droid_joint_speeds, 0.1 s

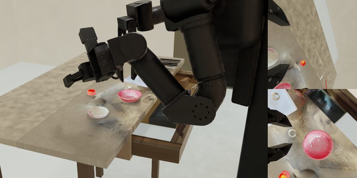R joints -79 -20 93 -94 15 6 83, 407 28 57, 0 0 -100, 37 93 0, 50. L joints 20 7 29 -154 -14 69 -57, 372 325 135, 78 -24 -57, -28 -96 2, 103. Camera -451 999 542, 60 -71 -38, -76 -65 1

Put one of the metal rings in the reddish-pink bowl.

[-0.01, -0.04, 0.00, 0.03, -0.01, -0.08, -0.02, 0.51, 0.00, 0.00, 0.00, 0.00, 0.00, 0.00, 0.00, 0.00]
